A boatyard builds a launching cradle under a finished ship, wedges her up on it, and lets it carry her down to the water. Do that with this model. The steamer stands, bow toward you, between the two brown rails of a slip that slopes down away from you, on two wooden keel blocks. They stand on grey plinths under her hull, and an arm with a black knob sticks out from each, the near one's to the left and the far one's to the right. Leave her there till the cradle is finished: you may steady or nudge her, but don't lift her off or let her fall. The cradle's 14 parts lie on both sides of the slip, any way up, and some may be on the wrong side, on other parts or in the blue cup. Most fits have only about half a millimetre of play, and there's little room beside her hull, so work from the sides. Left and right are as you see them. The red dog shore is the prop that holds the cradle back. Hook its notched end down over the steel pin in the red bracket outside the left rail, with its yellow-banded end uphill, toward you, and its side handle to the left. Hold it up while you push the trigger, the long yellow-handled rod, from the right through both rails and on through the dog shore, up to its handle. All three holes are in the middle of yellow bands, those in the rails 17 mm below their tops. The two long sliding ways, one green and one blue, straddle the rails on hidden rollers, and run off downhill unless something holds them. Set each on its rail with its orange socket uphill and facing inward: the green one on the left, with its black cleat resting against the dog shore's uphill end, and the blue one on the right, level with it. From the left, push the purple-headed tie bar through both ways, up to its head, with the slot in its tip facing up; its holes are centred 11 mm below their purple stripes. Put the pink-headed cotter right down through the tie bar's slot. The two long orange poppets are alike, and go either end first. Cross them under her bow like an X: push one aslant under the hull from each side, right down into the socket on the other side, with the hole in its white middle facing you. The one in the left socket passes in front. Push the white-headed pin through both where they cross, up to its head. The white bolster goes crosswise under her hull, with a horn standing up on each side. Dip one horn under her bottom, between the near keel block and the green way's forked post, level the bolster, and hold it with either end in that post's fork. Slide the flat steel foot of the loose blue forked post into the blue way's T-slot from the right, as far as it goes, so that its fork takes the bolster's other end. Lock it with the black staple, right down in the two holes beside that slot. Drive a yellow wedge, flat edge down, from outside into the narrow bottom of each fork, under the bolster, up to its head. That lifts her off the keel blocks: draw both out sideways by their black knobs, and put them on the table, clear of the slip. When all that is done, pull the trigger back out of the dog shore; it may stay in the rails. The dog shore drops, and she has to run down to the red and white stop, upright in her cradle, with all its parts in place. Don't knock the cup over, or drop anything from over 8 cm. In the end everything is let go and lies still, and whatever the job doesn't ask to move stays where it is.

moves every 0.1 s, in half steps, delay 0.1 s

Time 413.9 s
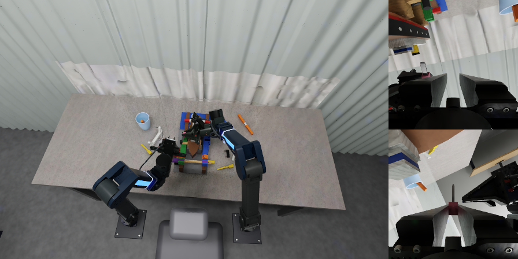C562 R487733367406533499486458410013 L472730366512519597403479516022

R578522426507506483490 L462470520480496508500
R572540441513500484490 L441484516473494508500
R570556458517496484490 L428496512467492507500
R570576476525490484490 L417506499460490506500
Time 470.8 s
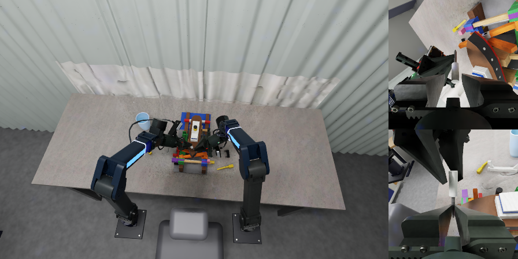C562 R500742353419555480503538593005 L495733356580558512445566551024

L498502504500498500483
L502500501500498500488
L502500501501500498488
L502500501500500500488
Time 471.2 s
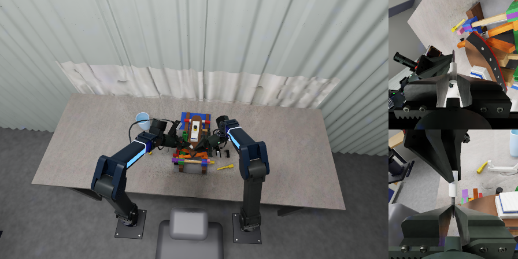C562 R500741353419555480503538593005 L495734357580559513444566551012

hold
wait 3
R500500500500500500516
R500500500500500500516
R500500500500500500512
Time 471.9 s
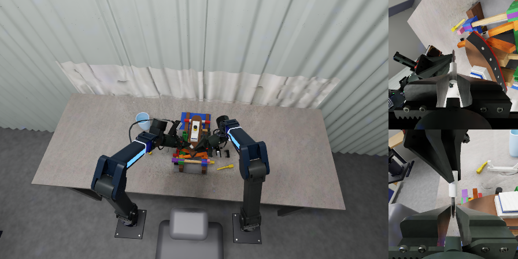C562 R500741353419555480503538593012 L495733357580559513444566550012

hold
hold
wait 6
R504496502
R507490504
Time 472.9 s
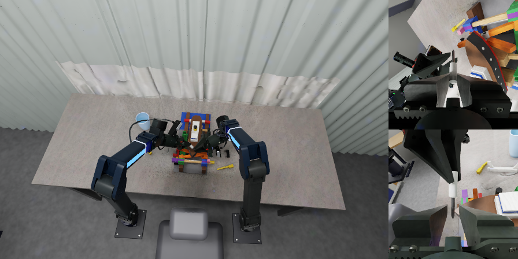C562 R500741353418554480503538593019 L495733357580559513444566550012

R514478508
R519470510
R523466512
R524468510
